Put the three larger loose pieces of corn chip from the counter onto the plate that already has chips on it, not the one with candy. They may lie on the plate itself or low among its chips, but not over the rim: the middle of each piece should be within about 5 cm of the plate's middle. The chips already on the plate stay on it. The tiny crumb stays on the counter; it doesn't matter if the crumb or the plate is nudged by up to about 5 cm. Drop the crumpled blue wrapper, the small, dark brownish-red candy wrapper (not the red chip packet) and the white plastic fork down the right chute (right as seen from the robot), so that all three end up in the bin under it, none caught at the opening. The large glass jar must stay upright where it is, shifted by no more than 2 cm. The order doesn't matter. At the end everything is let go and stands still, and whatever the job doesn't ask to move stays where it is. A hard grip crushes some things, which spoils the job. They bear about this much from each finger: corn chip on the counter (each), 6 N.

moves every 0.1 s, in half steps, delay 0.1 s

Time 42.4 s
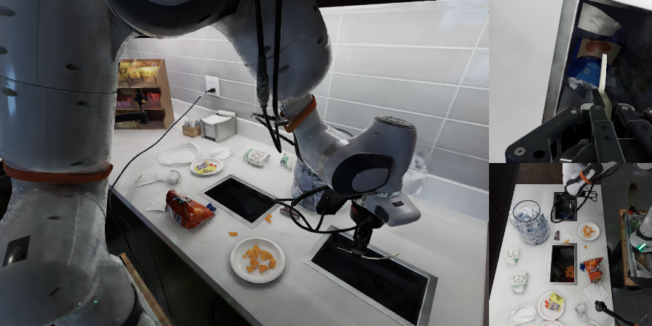C530 R566627357503600500551499586008e475490331

R521524503501504506492
R513522505501504506492
R508522506501504506492
R505520505503504505492
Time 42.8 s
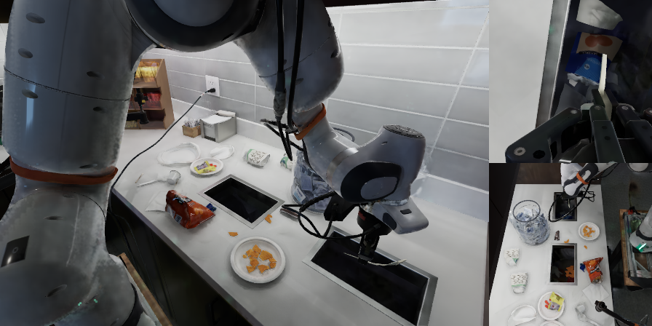C530 R570631356502600499552500585008e480493332

R505520505
R505518503
R507518505
R506514507
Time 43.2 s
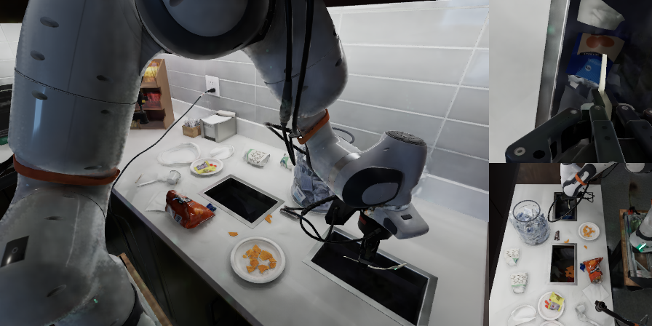C530 R571634356501600499553501585008e482495333

R506508507
R504504509
R504502507502502500528
R502500508502502500528
